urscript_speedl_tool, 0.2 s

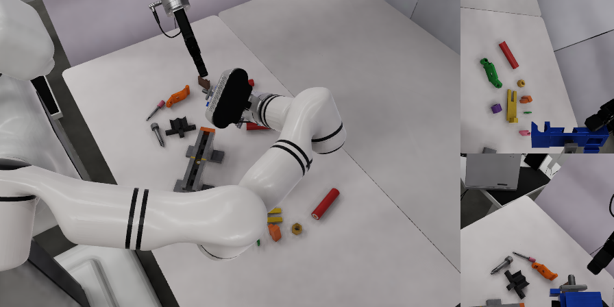R -22 629 586, -46 57 69, 40 -56 73, 39. L -64 617 657, 36 57 -74, -1 -79 -61, 24. Camera 935, 0 82 57, 100 0 0

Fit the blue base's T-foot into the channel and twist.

speedl(in_tool([0.003, 0.005, 0.002, 0.11, -0.09, -0.69]), a=5) # right
rq_move(154) # right
speedl(in_tool([0.005, 0.005, -0.008, 0.21, -0.12, 0.66]), a=5) # left
rq_move(80) # left
